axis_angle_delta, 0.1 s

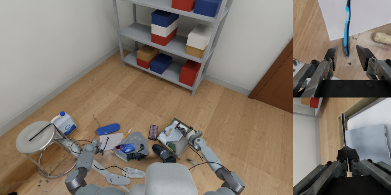R 688 -193 243, 75 48 -46, -26 -43 -86, 3. L 495 538 56, 34 -3 -94, -8 -100 0, 38. Camera -65 63 1548, 65 3 -76, 5 -100 0

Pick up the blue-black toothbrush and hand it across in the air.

right position: 0.1 0.1 -1.0; rotation: 0.59 -0.80 -0.15 0.1; gripper: 0.0
left position: 0.4 0.0 -1.4; rotation: -0.02 0.01 -1.00 0.6; gripper: 3.7
